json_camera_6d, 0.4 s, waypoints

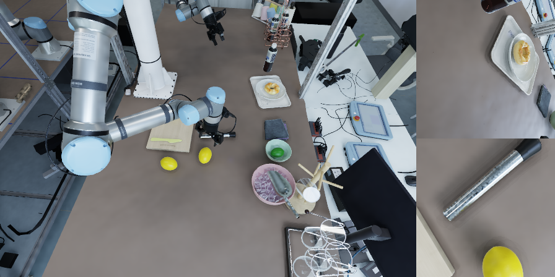R -1 13 1079, -10 60 79, 82 50 -28, 88. L 77 -628 1403, 44 85 28, 46 5 -89, 88. Camera 1017, 1 -57 -82
{"right": {"position": [-0.001, 0.013, 1.079], "rotation": [0.565, -0.619, 0.546, 0.819, 0.502, -0.278], "gripper": 0.088}, "left": {"position": [0.077, -0.628, 1.403], "rotation": [0.772, -0.518, 0.369, 0.460, 0.055, -0.886], "gripper": 0.088}}

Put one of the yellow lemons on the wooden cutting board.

{"right": {"position": [-0.015, 0.092, 1.064], "rotation": [0.185, -0.793, 0.581, 0.982, 0.162, -0.092], "gripper": 0.087}, "left": {"position": [0.077, -0.628, 1.403], "rotation": [0.772, -0.518, 0.369, 0.460, 0.054, -0.886], "gripper": 0.087}}
